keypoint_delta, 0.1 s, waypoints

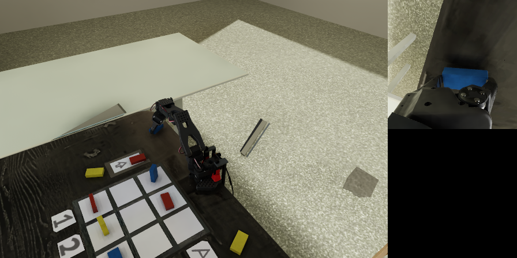R -144 678 839, -18 92 33, -57 18 -80, 60. Camera 703, 0 64 77, 100 0 0

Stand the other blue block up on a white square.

R479484477470507467510488536
